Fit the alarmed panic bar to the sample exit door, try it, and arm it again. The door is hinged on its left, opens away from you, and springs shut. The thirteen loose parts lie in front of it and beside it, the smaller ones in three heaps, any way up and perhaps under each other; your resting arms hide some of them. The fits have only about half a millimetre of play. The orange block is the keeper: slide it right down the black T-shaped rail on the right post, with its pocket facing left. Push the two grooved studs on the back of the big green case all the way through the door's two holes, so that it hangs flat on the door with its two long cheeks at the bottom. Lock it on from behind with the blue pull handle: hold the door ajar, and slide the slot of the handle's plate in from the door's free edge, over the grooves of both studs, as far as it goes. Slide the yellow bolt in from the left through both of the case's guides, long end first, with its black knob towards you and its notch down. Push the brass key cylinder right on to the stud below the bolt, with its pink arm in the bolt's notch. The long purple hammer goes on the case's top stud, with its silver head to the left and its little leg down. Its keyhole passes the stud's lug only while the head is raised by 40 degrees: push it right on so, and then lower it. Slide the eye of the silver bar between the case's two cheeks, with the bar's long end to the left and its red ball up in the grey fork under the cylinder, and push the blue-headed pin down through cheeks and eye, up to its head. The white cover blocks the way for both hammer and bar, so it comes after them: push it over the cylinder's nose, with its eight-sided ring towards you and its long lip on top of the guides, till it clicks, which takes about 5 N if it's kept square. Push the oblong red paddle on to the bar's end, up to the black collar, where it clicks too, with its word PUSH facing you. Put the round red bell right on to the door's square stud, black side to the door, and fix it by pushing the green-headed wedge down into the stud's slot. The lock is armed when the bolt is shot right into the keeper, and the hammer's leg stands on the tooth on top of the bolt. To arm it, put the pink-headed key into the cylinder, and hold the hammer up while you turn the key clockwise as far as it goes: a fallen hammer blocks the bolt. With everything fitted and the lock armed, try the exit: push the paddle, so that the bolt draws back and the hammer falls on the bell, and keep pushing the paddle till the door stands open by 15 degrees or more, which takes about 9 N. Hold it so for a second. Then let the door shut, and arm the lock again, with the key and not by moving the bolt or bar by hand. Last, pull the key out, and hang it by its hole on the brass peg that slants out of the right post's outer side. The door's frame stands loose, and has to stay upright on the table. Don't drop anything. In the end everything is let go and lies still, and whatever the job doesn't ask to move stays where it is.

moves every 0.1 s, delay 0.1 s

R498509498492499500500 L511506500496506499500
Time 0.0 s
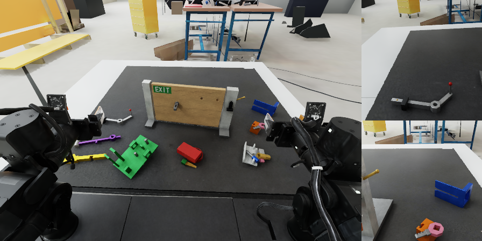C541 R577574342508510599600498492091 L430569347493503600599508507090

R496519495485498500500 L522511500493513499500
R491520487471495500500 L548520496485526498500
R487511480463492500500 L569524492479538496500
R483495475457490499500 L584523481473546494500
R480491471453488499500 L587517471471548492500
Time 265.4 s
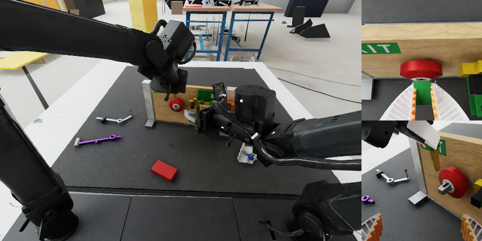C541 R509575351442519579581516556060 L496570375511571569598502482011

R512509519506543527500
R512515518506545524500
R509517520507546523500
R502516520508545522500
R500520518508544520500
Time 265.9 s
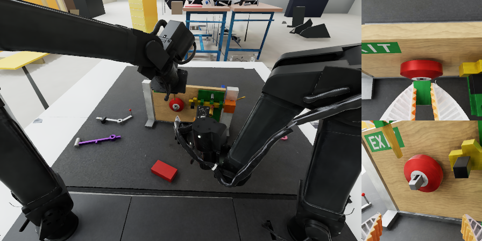C541 R504589357477511597594528519060 L496570375511571569598502482011

R497519514506536516500
R496519511504529512500
R499514506502518507500
R499512502501509503500
R503511498499504499500
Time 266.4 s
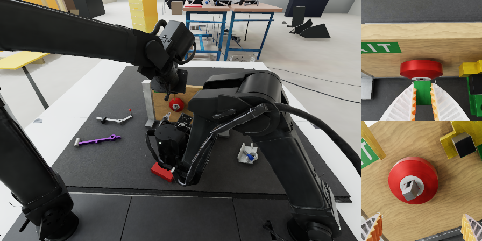C541 R497594365512501599588546489060 L496570375511571569598502482011

R504510496498502498500
R503508496498502497500
R503508496498501497500
R502508496498501497500
R503509496498500496500
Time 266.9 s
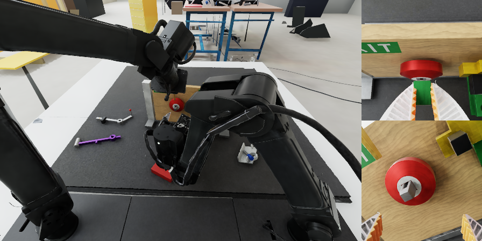C541 R497594365513501599587548488060 L496570375511571569598502482011

R503509496498500496500
R503509497498500496500
R503509498498500496500
R503508498498500496500
R503506498499500497500
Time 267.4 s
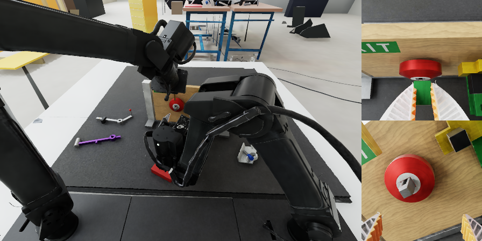C541 R497595364513502599588547487060 L496570375512571569598501482011

R502503499
hold
hold
hold
hold
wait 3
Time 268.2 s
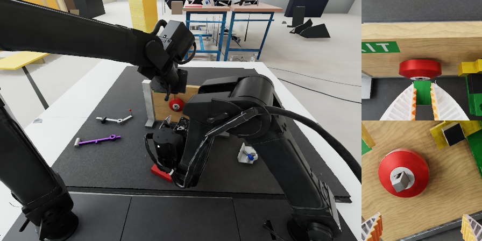C541 R498597364513503599589544487060 L496570375512571569598501482011

hold
L501501503501500500490
L502502507502500499490
L503506511
L504510514
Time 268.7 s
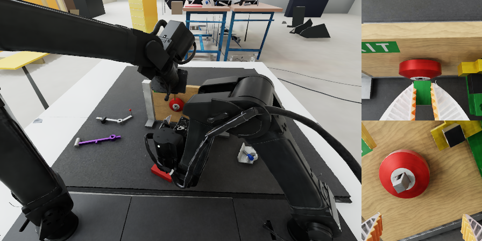C541 R498597364513502599589544487060 L496570376512571569598501482011

L503512514
L501512512
L501510508501500500490
L500511505
L498513503
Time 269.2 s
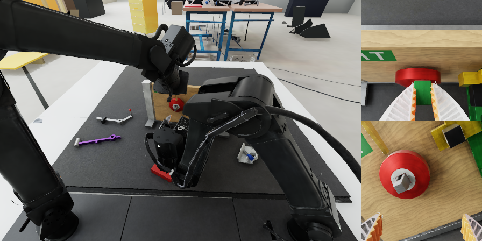C541 R498597364513502599589545487060 L497573378512571569599500483011

L498512502
L497510502
L498508502
L498507503
L498507503
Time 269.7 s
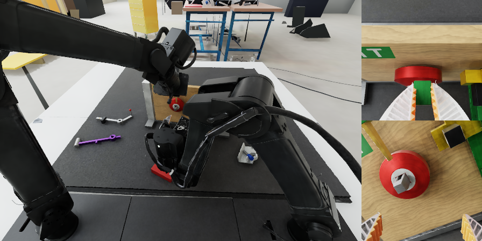C541 R498597364513502599589545487060 L497574378512571569599500483011

L498507502
L498506502
L500504502
L500502501
hold
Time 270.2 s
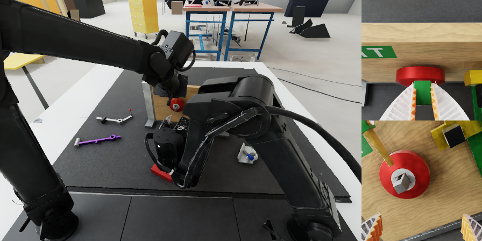C541 R498597364513502599589545487060 L496576379512571570599501483011

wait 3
L500500501
hold
L500502501
L500504501
L499506501
L499507500
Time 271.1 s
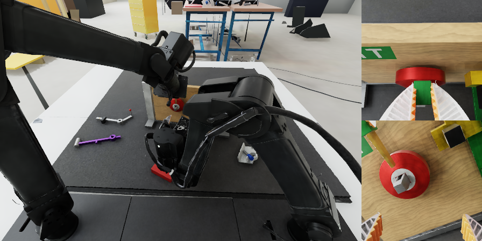C541 R498597364513502599589545487060 L496577379512571570598501482011

L499506500
L500504500
L500502500
hold
hold
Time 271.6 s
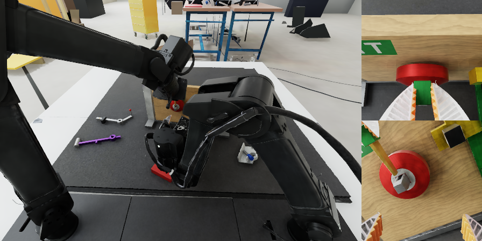C541 R498597364513502599589545487060 L496578379512571569598501482011

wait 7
L501500500
L501500501
L502501500
L502502500
L502502500
L503502499501501499490
L502503499
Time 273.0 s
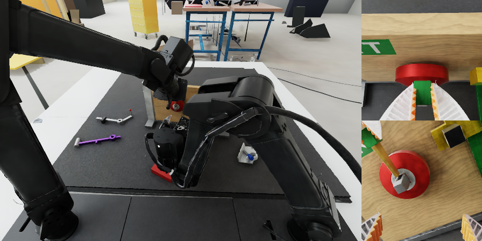C541 R498597364513502599589545487060 L496579379512571570598501482011

L502504499
L502503499
L502504499500501500490
L501507498499501501490
L501509496
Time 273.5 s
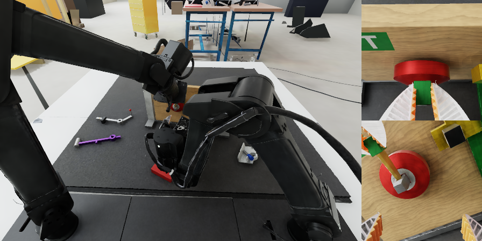C541 R498597364513502599589545487060 L496581379512571570598501482011

L500510496498501502490
L499511495497501502490
L499509495497501502490
L499508495497501502490
L499508495497501502490
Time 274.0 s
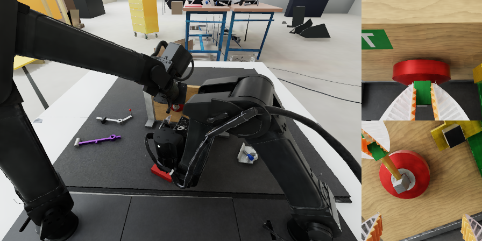C541 R498597364513502599589545487060 L496582379512571570598501482011

L499507495497501502490
L499507495497500502490
L499507495497500502490
L499507495497500502490
L499507495497501502490
L498506495498501502490
L498505496498500502490
L497505496498500502490
L497505496498500502490
L497505497
L498504497
L497504497
L497504497
L497504497
L498504497
L498504497
L498504497
L498504497
L498504497
L498504497
L497505497498500502508
L497507498497500502500
L497510498497500502500
L497514499496499502500
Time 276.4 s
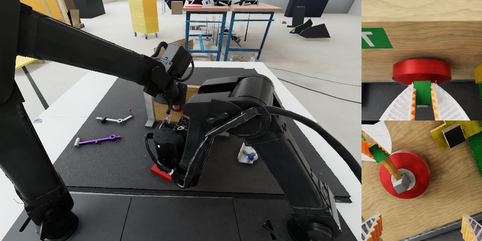C541 R498597364513502599589545487060 L496583379512571570598501482012

L497516499496499503500
L497517499496499503500
L496515498496499502500
L496514498496499502500
L496513497496500502500
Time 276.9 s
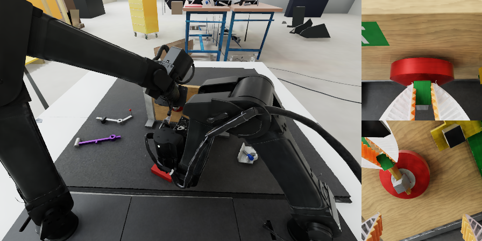C541 R498597364513502599589545487060 L496585380511571569598502482012

L496513496496500502500
L496512495496500502500
L496512495496500502500
L496511495496500502500
L496511495496500502500
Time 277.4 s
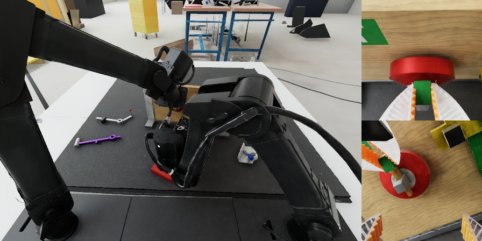C541 R498597364513502599589545487060 L496586380511571569598502483012

L496511495496500502500
L496511495496500502500
L496511495496500502500
L496511495496500502500
L496511495496500502500
L496510495496500502500
L496510495496500502500
L496510495496500502500
L497510495496500502500
L497510495496500502500
L498505497498500501527
L500500499500500500528
L505491505504500497516
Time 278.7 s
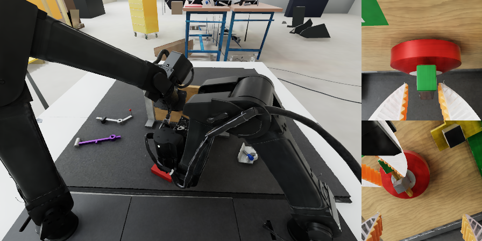C541 R498597364513502599589545487060 L492595374505580560598508481038

L517468520512499490500
L518464523514499489500
L518463523514499489500
L518463524514499489500
L519463524514499489500
L518464523514499489500
L518464523514499489500
L516467522513499490500
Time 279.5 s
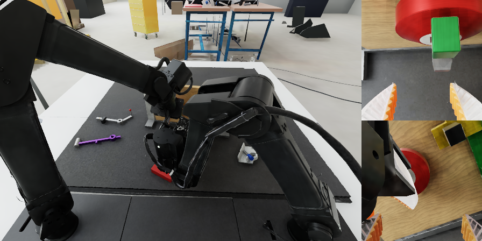C541 R498597364513502599589544487060 L492595374505580560598508481038

L514471519512499491500
L510476514510499492500
L507482511508499494500
L504488508506499496500
L502494505503499499500
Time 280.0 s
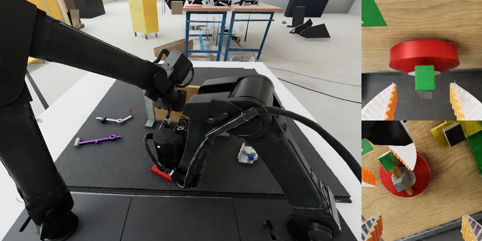C541 R498597364513502599589544487060 L495588378511574567598502481038

L500499502
hold
hold
hold
hold
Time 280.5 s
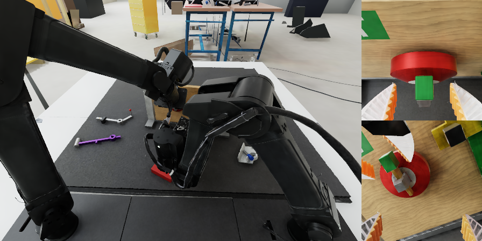C541 R498597364513502599589544487060 L496586379511572569598502482038

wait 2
L500502499
L500503499
L499503499
L499503499
L499503499
R498507497496499496500 L497502494498500501500
R496514494493498491500 L494501489497499502500
R493519485487495486500 L492494481496499503500
R489519475483492482500 L491487472496499502500
R490513464481489481500 L490481471496497499500
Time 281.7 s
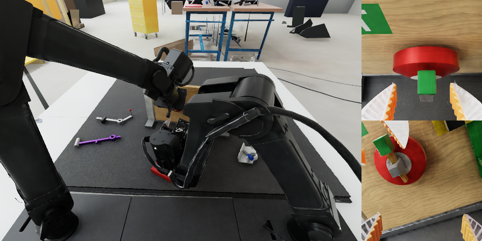C541 R496600361511509599592536487060 L495586377509574567598503482038

R495513457480488480500 L488481473495494496500
R508515453480490478500 L472500484489483492500
R516515451480491477500 L459517494484474488500
R527511451482493477500 L444530500479464484500
R535506452483495478500 L432536503476456481500
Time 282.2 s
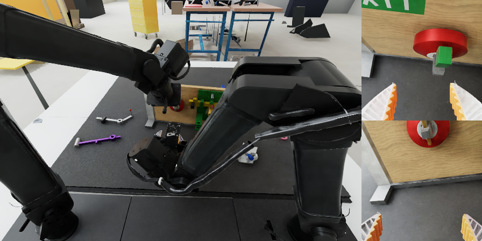C541 R492599344498528596598518497060 L485583374504578563600492504038

R539502456486496480500 L431541497474453480500
R540499460488496481500 L434544491473452479500
R536501469488496483500 L439545484473452480500
R529503477487495484500 L442541479474451480500
R528505497480492486500 L446536474476450480500
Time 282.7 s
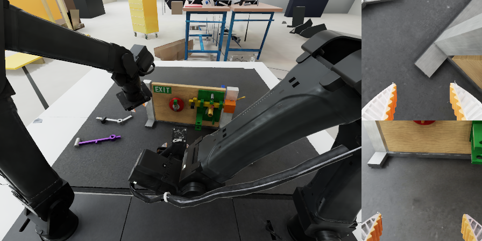C541 R498595331494540591600507503060 L457593377490590543578480559038

R528504511474489487500 L449533471477449480500
R537493527472485490500 L452531466477449480500
R542485533471480492500 L456530463478449481500
R546475528478474496500 L462526462479452482500
R545468522485469499500 L467524462480455483500
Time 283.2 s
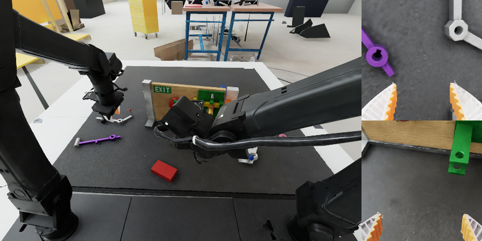C541 R511588343488563576599508509060 L433601372490597520520482596038

R543461511496467501500 L476520465482463486500
R542457504504468501500 L483517469484471488500
R538461495509472499500 L494513475487482491500
R536467491511477498500 L499511480489489492500
R527481487506483493500 L504510482491494493500
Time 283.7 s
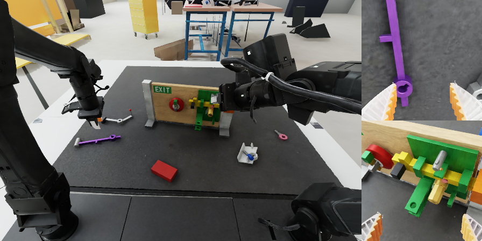C541 R534566354468558575595514530060 L421605366494600508480491598038

R521491486500489490500 L506509482491496494500
R507495487495491487500 L506509482491497494500
R500487491494493486500 L507509482491498494500
R495480498498494491500 L507509482491498494500
R493483501500496495500 L506509482491498495500
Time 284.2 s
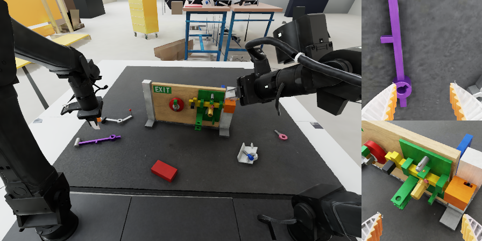C541 R540559352467560573592504539060 L420605366496600507478492597038

R497492500500498497500 L505508484492498495500
R499495499 L504507487493499497500
R500495499 L503504491496499498500
R500495500 L502503494
R500494500 L501501497
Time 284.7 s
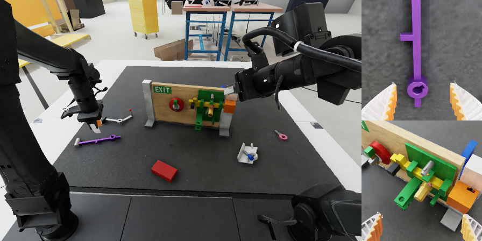C541 R539558352466562571591502541060 L422607362500600500475500597038

R500494500 L500501498
R500495500 L500501498
R500497500 L500501498
L500501498
hold
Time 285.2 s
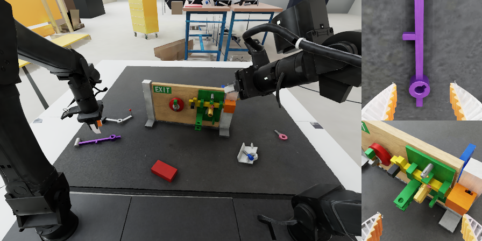C541 R539556352467561572591501542060 L422607362500600500475500597038

hold
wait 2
L500503504502501500493
L500507507504501500493
L501513508504502500500
L501518511505502500500
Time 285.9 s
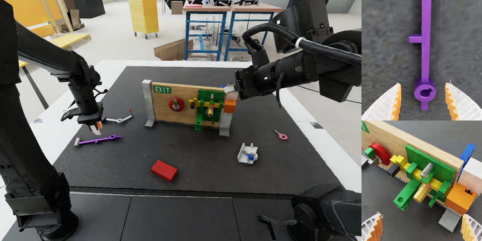C541 R539556352467562572591500542060 L422609360500600499475501597032

L500520512505502500500
L500522511504502500500
L500521510504502500500
L501520510504502500500
L501518509503502500500
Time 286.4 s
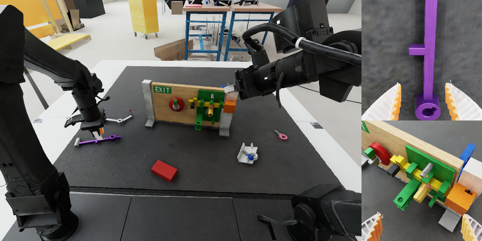C541 R539556352467562572591500542060 L422616360500600499475501597032

L501517509
L500514507502502500500
L500510505501502499500
L501507506
L501505507
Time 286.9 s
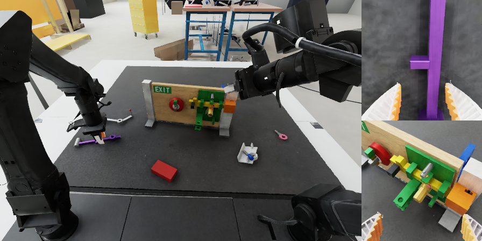C541 R539556352467562572591500542060 L422620359500600498475502597032

L501504507
L501504507
L501504507
L501503507
L500501505
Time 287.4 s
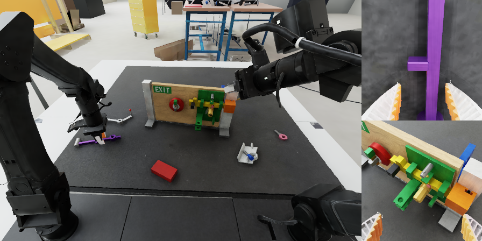C541 R539556352467562572591500542060 L422621360501600498476502597032

L500500504
L500499503
L500499502
hold
hold
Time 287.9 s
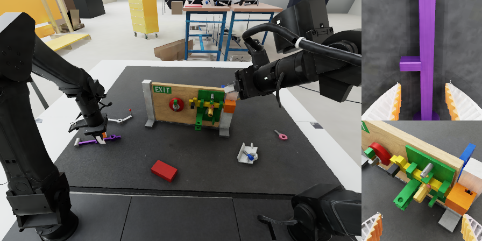C541 R539556352467562572591500542060 L422622361501600499477501597032

L500499501500499501467
L500499501500499501467
L499499501500499501488
L499499501500499500493
L499499501500499500493
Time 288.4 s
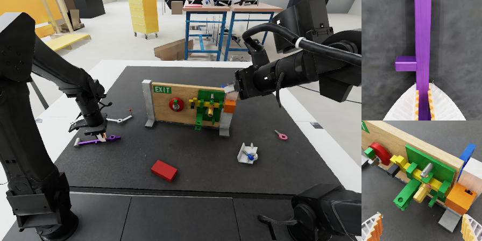C541 R539556352467562572591500542060 L422622361501600500477501597008

L500499501500500500493
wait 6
R506501502500502500500 L500496494498500500493
R513501504500504500500 L501492490496500500493
R529501508500510500500 L501482490496499500493
R543500512500516500500 L501471491497499500493
R547500512500517500500 L502464502504499503493
